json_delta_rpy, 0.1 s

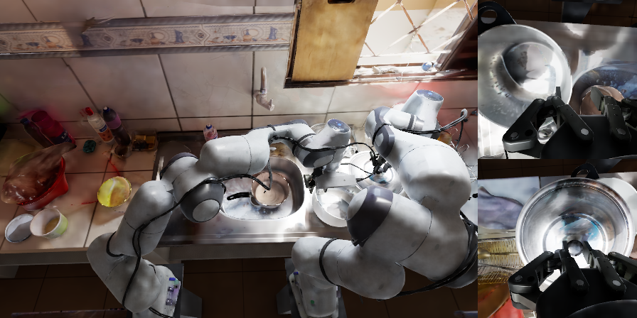R 333 -571 259, -14 1 -99, 8 100 0, 29. L 302 -351 163, -18 -1 -98, -4 100 -1, 53. Camera -148 -33 1152, 53 -1 -85, -4 -100 -2

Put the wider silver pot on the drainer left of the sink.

{"right": {"grip": 0.00}, "left": {"position": {"x": -2.0, "y": -0.4, "z": -13.3}}}
